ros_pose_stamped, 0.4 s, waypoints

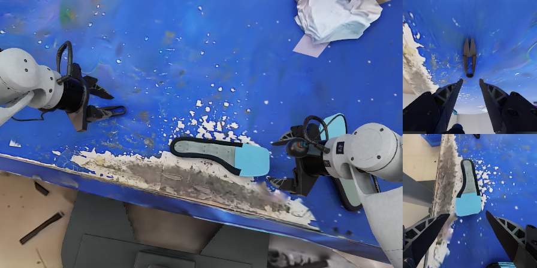R 341 -178 81, 3 47 -88, 100 -7 0, 82. L 404 210 44, 21 -54 -81, 94 35 0, 40. Camera 145 23 859, 28 -4 -96, 18 -98 9
right_pose: {position: {x: 0.3415, y: -0.1783, z: 0.0812}, orientation: {x: -0.710, y: -0.662, z: -0.177, w: 0.165}}
right_gripper: {position: 0.0822}
left_pose: {position: {x: 0.4036, y: 0.2103, z: 0.0441}, orientation: {x: 0.541, y: 0.784, z: -0.173, w: 0.252}}
left_gripper: {position: 0.0399}

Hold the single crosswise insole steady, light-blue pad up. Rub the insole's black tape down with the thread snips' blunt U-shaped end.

right_pose: {position: {x: 0.3433, y: -0.1591, z: 0.0466}, orientation: {x: -0.710, y: -0.661, z: -0.177, w: 0.165}}
left_pose: {position: {x: 0.4079, y: 0.1965, z: 0.0146}, orientation: {x: 0.541, y: 0.783, z: -0.173, w: 0.254}}
left_gripper: {position: 0.0388}
